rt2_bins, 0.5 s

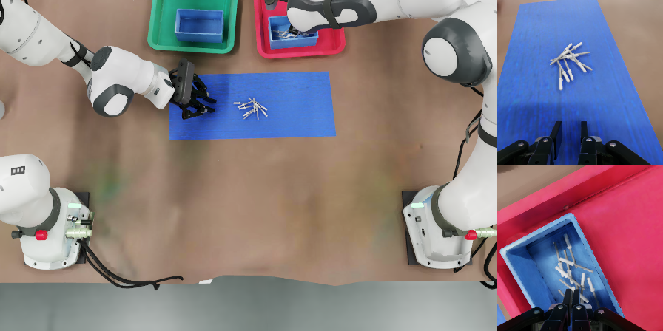R 544 -154 43, -3 0 -100, 94 -35 -2, 5. L 313 104 17, -7 -69 -72, -99 11 0, 24. Camera -158 -23 1257, 23 1 -97, 0 -100 -1

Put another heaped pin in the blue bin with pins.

0 128 128 128 128 128 129 255 128 128 128 128 128 128 184
